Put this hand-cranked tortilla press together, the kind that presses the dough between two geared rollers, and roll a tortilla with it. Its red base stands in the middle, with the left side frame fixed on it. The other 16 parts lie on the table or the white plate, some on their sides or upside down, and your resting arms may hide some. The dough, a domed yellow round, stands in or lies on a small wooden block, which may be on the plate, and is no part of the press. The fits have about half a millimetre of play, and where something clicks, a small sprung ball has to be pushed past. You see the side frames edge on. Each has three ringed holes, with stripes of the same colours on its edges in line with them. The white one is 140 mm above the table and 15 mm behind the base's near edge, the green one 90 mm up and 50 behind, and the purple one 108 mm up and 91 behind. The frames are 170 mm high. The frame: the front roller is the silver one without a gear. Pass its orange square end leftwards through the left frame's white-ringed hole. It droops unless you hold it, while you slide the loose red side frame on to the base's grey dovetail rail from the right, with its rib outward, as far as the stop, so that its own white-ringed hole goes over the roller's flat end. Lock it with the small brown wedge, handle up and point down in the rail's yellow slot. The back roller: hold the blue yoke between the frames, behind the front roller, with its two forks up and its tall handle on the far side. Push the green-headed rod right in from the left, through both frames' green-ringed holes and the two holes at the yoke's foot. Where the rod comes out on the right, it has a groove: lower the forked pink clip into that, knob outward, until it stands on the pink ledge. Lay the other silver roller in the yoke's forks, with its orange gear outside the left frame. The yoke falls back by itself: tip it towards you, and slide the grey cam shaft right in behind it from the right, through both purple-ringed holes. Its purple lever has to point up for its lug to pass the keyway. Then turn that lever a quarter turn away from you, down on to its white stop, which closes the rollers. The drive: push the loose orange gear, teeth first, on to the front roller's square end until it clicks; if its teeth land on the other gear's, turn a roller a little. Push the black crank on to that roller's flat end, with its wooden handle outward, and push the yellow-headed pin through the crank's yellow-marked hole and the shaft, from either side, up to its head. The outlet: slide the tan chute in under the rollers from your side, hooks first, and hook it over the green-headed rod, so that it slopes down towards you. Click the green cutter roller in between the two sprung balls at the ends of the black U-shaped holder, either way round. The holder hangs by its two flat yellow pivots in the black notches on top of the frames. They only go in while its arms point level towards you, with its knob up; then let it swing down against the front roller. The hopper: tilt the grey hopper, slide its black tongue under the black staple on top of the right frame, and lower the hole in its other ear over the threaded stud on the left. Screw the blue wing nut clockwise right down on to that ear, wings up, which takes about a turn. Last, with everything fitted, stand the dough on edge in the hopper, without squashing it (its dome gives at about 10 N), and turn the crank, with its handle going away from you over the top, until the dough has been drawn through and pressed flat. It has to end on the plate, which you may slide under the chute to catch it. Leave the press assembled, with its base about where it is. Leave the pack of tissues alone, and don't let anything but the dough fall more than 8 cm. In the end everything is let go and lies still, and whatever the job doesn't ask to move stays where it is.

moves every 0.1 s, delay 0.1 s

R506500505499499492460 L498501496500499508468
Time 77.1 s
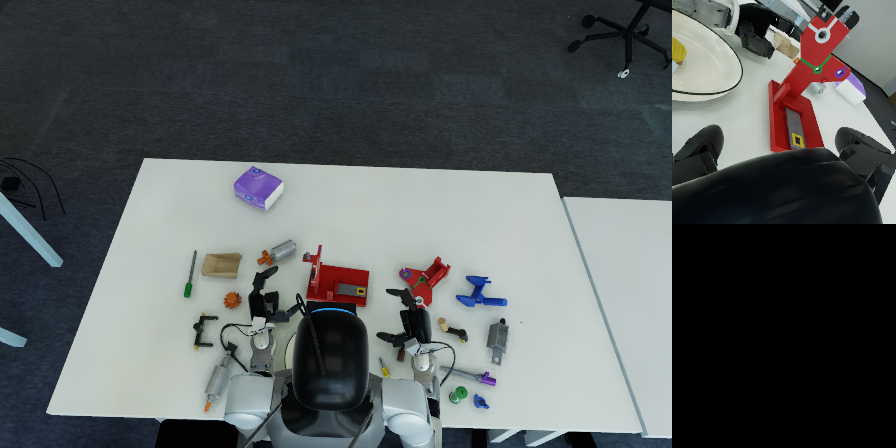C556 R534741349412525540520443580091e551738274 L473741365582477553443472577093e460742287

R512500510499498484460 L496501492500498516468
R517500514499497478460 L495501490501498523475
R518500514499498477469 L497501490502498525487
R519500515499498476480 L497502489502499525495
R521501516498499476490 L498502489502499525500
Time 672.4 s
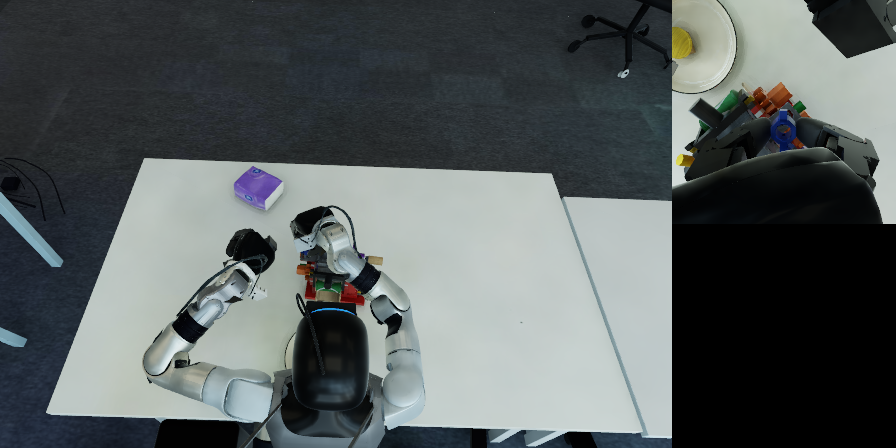C556 R487710377486598484433502575020e532699336 L451707369457577547574500567053e421701308

R495489499504499500490
R495489499504498500490
R495489500504498499490
R495490500503498500490
R495490500503499500490
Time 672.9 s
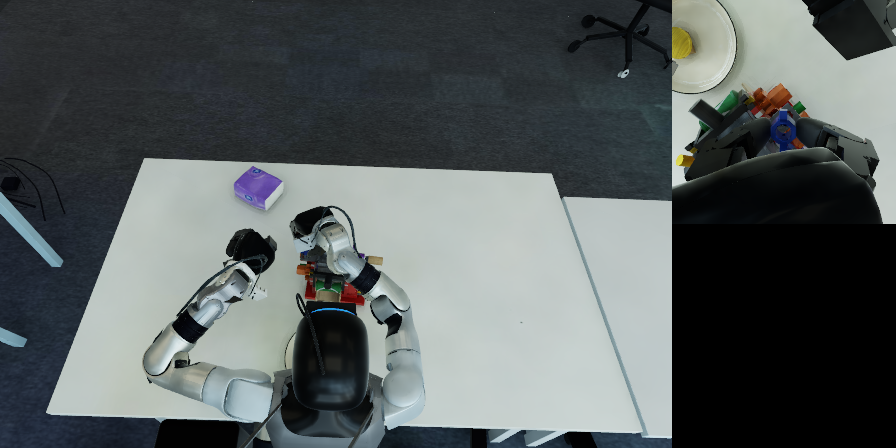C556 R487710377486598484433502574020e532699336 L451707369457577547574500567053e421701308

R495489499503499500490
R495489499504499500490
R495489499504499500490
R495489499504498500490
R495490500503498500490
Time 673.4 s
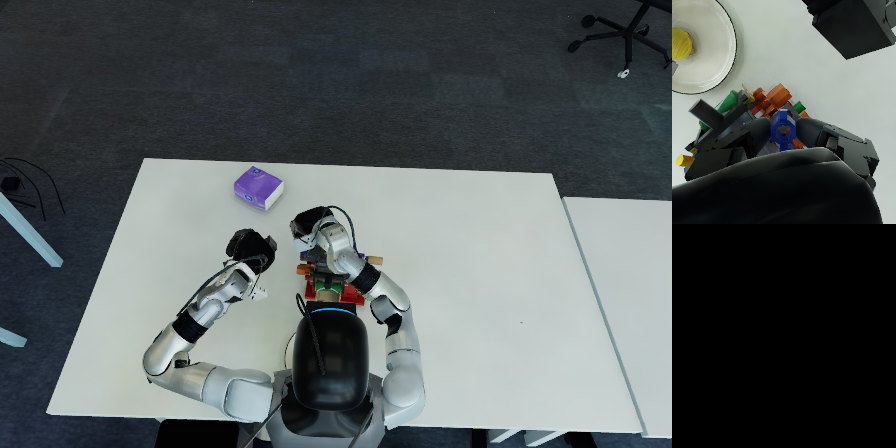C556 R487710376485598484433502575020e532699336 L451707369457577547574500567053e421701308

R495490500503498499490
R495490500503499500490
R495489500504499500490
R495489499504499500490
R495489499504498500490
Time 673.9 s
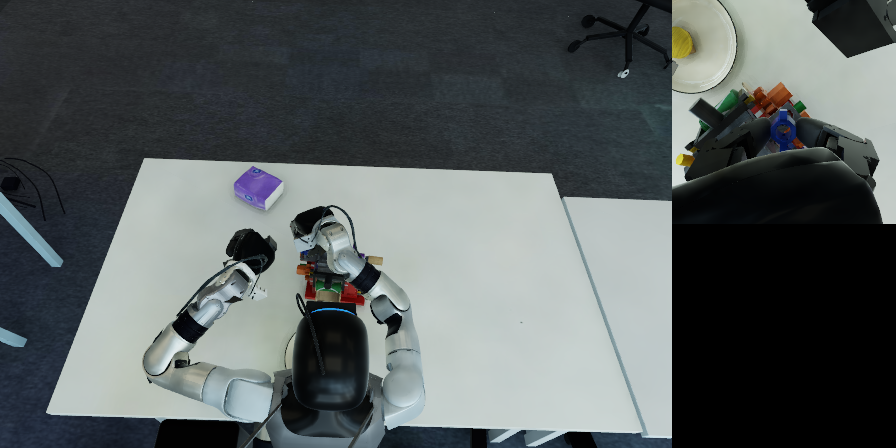C556 R487710377486598484433502575020e532699336 L451707369457577547574500567053e421701308

R495489499504498500490
R495489499504499500490
R495489500503499500490
R495490500503499500490
R495490500503499500490
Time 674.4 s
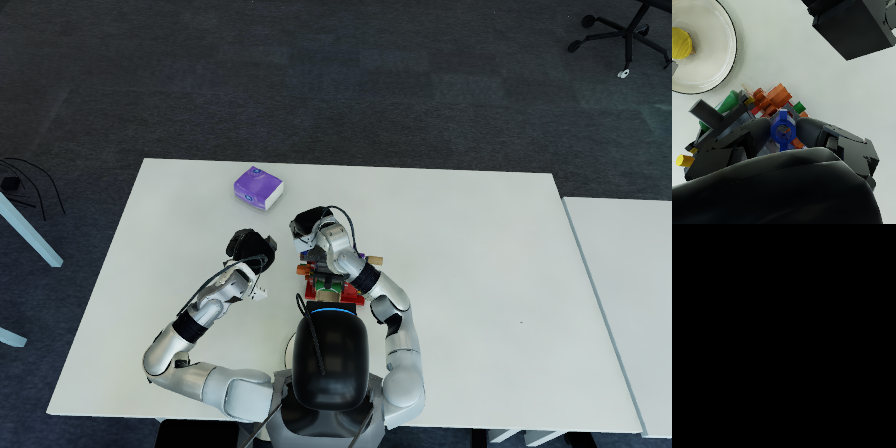C556 R487710377485598484434502575020e532699336 L451707369457577547574500567053e421701308

R495489499504498500490
R495489499504498500490
R495489499504498500490
R495489499504499500490
R495490500503499500490
R496492500
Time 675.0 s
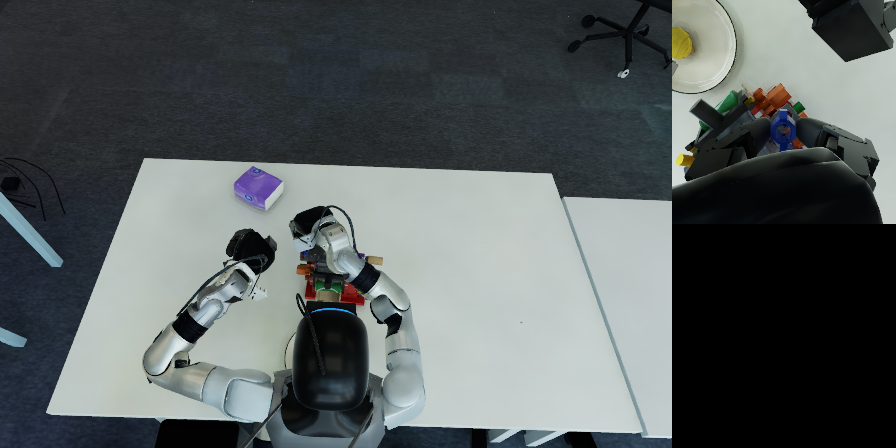C556 R486709376485598485433502574020e532698336 L451707369457577547574500567053e421701308

R496492500
R497492500
R497493500
R496493499
R496493499
R497493499
R497493499
R496493499503499500490
R497493500
R497493500
